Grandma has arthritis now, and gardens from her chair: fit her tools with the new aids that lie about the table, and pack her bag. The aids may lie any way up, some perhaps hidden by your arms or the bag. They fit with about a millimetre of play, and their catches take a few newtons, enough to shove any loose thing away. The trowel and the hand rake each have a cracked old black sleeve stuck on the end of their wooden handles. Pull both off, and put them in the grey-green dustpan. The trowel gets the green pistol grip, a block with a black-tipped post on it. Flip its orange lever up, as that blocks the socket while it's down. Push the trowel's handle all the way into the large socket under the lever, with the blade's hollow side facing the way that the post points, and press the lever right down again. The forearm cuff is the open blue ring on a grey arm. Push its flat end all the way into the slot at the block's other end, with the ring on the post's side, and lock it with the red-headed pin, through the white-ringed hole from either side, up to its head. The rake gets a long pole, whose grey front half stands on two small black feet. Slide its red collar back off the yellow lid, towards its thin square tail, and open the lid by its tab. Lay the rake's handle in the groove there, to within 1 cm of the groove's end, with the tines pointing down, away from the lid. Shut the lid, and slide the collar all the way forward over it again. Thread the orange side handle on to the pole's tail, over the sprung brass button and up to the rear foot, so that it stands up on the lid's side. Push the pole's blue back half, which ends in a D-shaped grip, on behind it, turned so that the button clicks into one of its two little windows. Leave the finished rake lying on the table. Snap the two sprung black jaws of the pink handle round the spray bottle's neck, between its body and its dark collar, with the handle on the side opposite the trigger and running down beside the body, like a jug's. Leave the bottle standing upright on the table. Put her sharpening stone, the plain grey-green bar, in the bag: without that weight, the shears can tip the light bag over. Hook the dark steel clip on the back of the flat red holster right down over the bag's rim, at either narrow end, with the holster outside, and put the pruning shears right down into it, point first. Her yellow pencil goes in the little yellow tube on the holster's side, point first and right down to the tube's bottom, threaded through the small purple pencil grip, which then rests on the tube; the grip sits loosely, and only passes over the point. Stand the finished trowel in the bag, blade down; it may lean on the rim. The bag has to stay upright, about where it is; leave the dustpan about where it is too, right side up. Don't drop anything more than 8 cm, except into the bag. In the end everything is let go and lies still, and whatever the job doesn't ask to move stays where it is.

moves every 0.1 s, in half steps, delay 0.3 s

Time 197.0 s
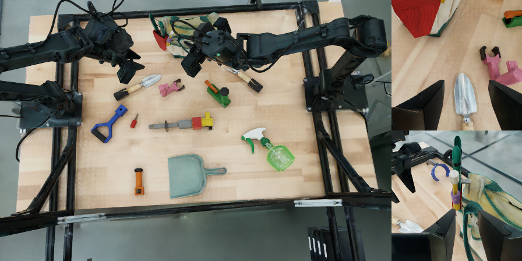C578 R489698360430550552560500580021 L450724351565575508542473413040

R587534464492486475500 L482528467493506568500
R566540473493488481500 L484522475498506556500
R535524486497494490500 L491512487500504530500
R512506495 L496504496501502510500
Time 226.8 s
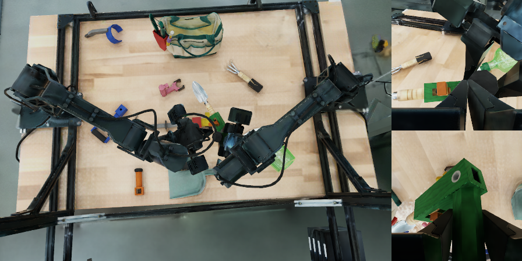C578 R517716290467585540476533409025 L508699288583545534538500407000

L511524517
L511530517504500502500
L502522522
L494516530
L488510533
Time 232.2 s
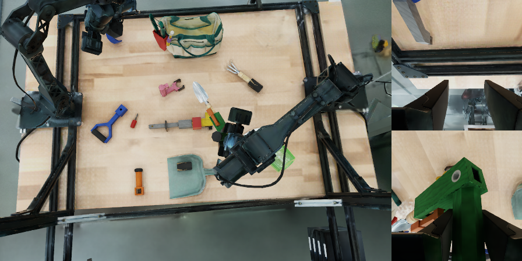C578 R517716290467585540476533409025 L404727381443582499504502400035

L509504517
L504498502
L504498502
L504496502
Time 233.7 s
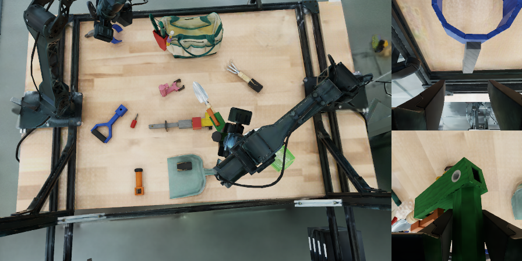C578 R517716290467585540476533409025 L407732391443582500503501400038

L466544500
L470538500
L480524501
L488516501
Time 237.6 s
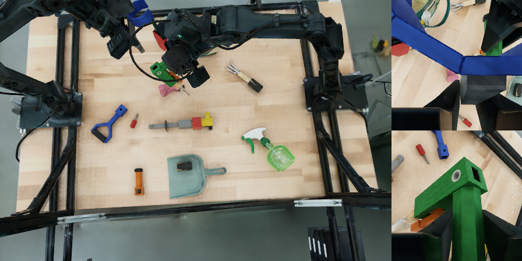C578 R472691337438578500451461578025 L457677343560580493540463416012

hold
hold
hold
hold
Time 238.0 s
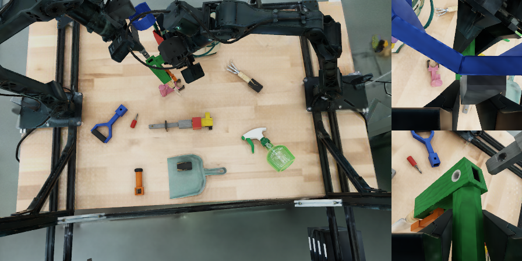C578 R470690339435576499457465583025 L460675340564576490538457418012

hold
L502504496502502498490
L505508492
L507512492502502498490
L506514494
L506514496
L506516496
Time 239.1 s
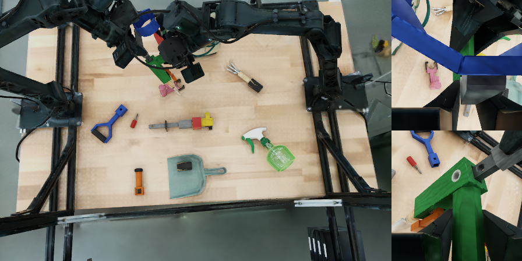C578 R470690339435576499457465583025 L462680338565576490536458417012

L506516496
L504512498
L502508498
hold
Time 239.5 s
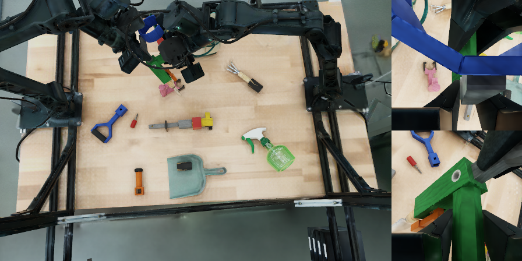C578 R470691339436577499456465583025 L464684337565576490536458417012

R498496500
hold
hold
hold
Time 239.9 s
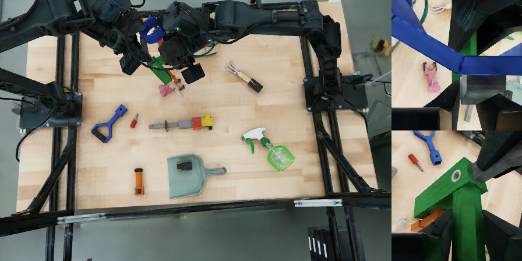C578 R470691339437577499456465583025 L464685337565576491536459417012

L502504500
L504508498
L502506498
R500496502
R500496500
R500494500
R498494502
R498496502
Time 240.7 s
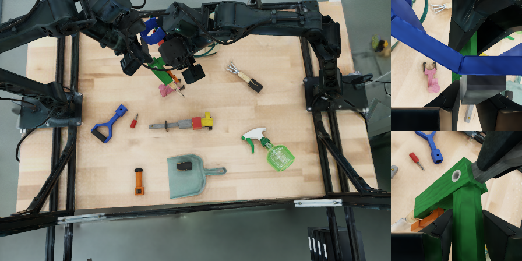C578 R470692338437578498456466583025 L464686337565576491536459417012

R498494500
R500494500
R500496502
R498496502
R498496502
R500496500
hold
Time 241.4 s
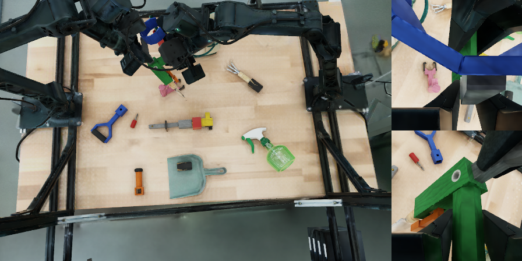C578 R470692338437578498456466583025 L464686337565576491537459417012

hold
R500496500 L502502500500500500514
R498496500 L502502500500500500514
R498494500 L500502498500500500512
hold
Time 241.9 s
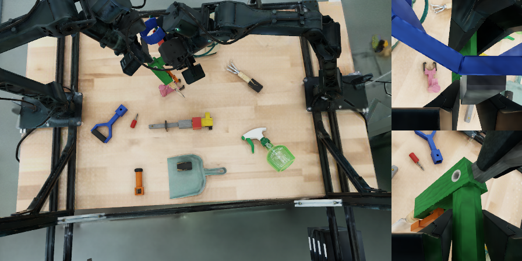C578 R470692339437578498456466583025 L464686337565576491536459417013

R502504500
hold
hold
R532506496 L488486501
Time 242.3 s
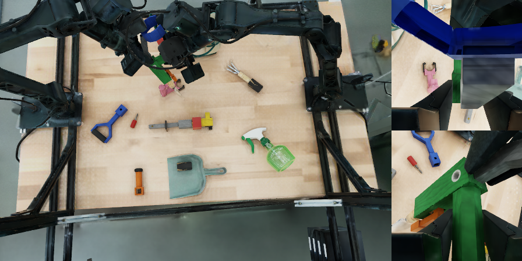C578 R470690339436576499457465583025 L465686337565576491536459417025

R565512493498500496490 L478472504
R599522489499498492490 L458472493493494508500
R617526486499498488490 L445480480487488517500
R627528485499498488490 L453534453480476533500
R627526485499498490490 L467584433477466544500
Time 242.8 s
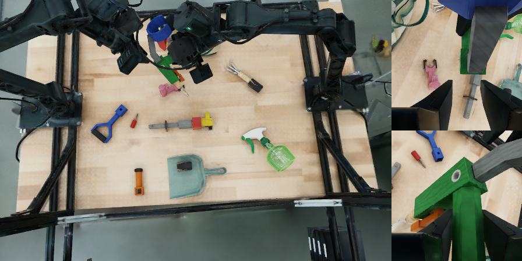C578 R478691339436577499457465583025 L461683337564576490537458417025

R629528485501498488490 L471612426484460549505
R629526485501498488490 L471612432493458546505
R629528487499498488490 L469612432503458540506
R627526489499498490490 L467612433509456537500
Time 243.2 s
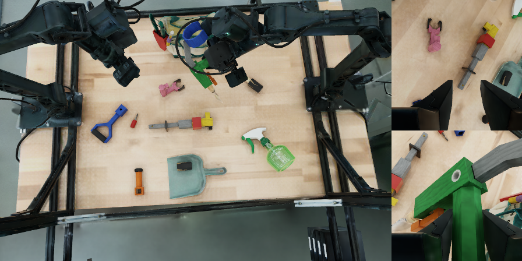C578 R506695336442581498454469583025 L452696325542590490565463434026

R627526489501498490490 L463610433520456528500
R629524489501498490490 L463610435527460520500
R609522490499498490490 L468594446525466512500
R589518492499500492490 L475578458524474504500
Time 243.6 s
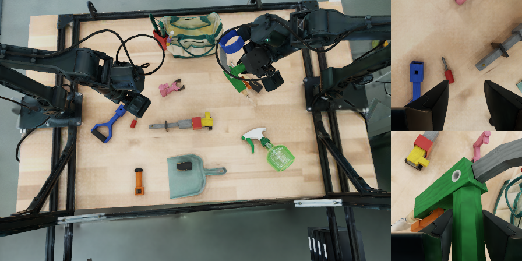C578 R532698334446584498451471582025 L445719311517598505588487455032

R546512495 L487540479514486501500
R516506499 L496512494504496500500
L504498500
hold
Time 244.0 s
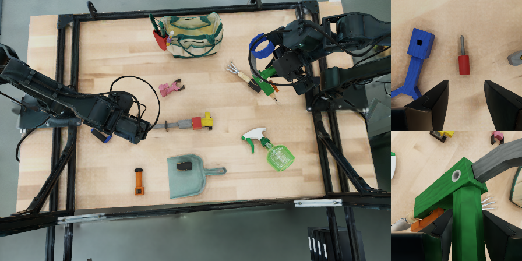C578 R548701333450587497450473582025 L440733304510597523595497469032

R502504498
R502504498
hold
hold
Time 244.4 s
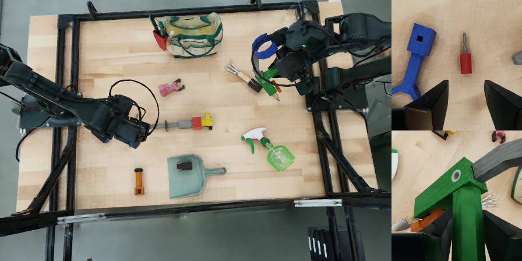C578 R549701333450587498450473582025 L439734303510597524595498470032

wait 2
L504514506492498501500
L507530513484496505500
L509546519479494507500
L507554519479492507500
L505552512488494505500
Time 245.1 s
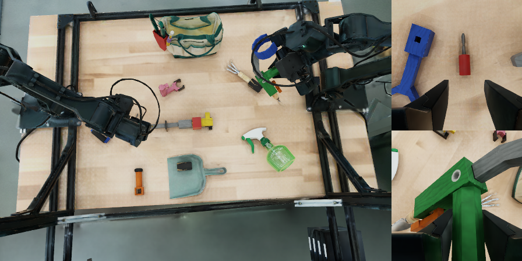C578 R549701333450587498450473582025 L440735304509597521596497471032

L502548506
L500534502
L498522502
L500510502500500500468
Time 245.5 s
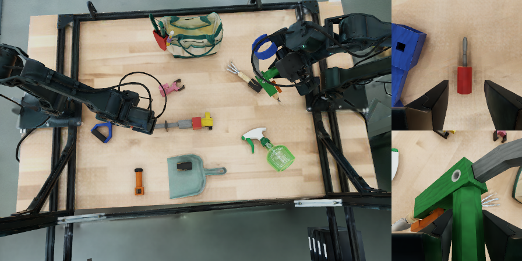C578 R549701333450587498450473582025 L442746307505599510597498476032

L498504502500500500468
L498502502500500500480
L498502500500500500486
L498502500500500500486
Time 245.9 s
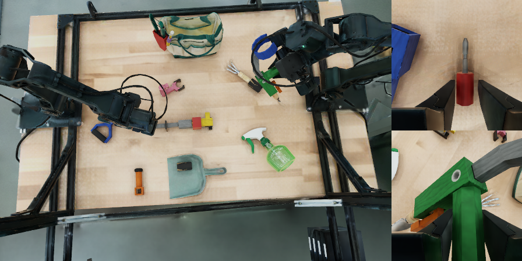C578 R549702333450587498450474582025 L442749307505599510597498476017

L498502500500500500487
L498478502
L496456502
L500426498
L500412500
L500444500
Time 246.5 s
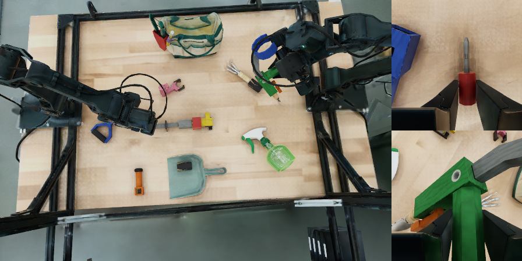C578 R549702333451587498450474582025 L441745307505599510597498476014

L498482500
hold
hold
hold
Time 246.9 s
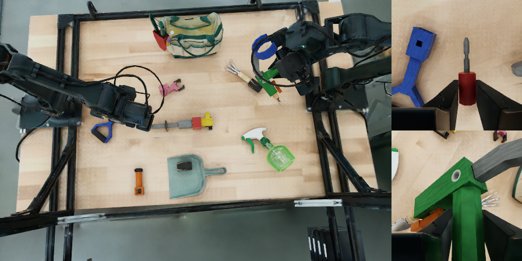C578 R549702333451587498450474582025 L441734307505599510597498476014

hold
R451476514503522508490 L530482502499494490490
R402454527505542514490 L556464502495488480490
R377440537504554522490 L590442503490480467490
R379440539502556524490 L606430506489476461490
R428464523501532516490 L616424510487474457490
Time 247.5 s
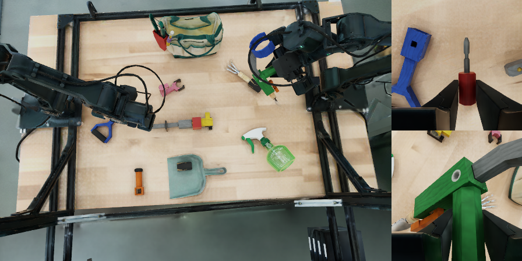C578 R540697335447585506462470588025 L446731307511599509597491479014

R477488506500510506490 L613426514487474457490
R500500498 L613426516487476457490
L611426520487476457490
L610424526487476457490
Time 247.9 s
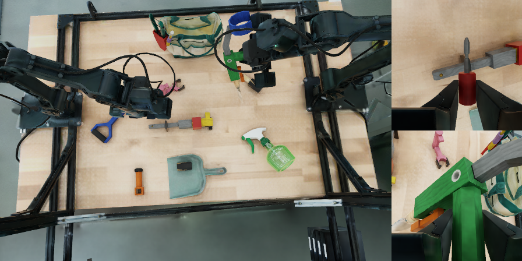C578 R524690341441578520488467593025 L468717309537593505593463498014

L610426528487476457490
L608426532487478457490
L608426536487478457490
L605426540487480457490
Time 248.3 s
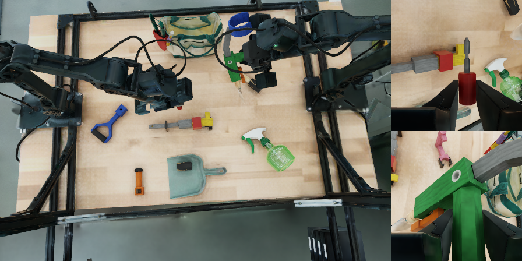C578 R524690340441579520487467593025 L487705314559581506580441514014

L603424542487480457490
L587434538489484463490
L570446531490488471490
L537472517495494486490
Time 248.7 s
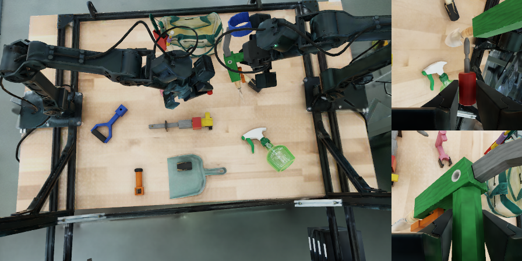C578 R524690340441579520487467593025 L508691321578561510556423531014

L514488505498498494490
hold
hold
hold
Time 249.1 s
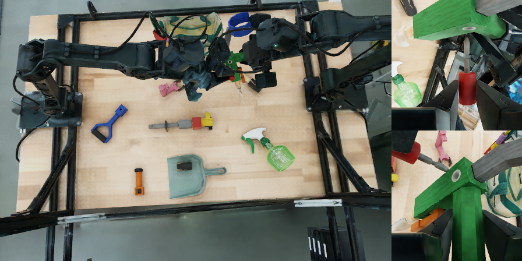C578 R524690340441579520487467593025 L520683327586548514540417539014

hold
L500502504498504498490
L497502512496510496490
L497504512498510496490
L497502512500504496490
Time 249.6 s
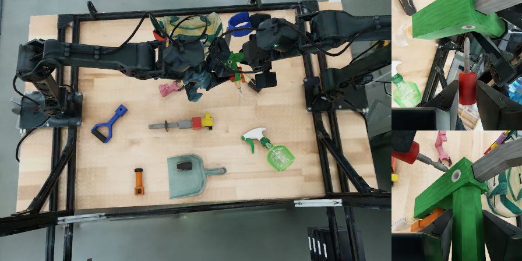C578 R524690340441579520487467593025 L520684327587548513540417539014

L499506516500502496490
L498510522
L500512530500500496490
L500514530
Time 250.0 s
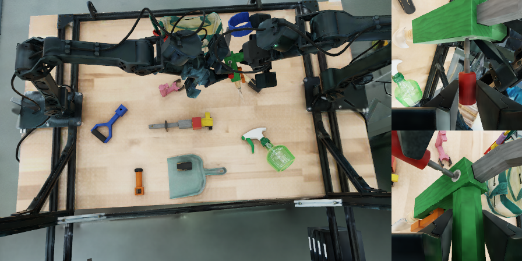C578 R524690340442579520487467593025 L520684329588546509540416538014

L500512524
L501510520
L501508516
L499506514
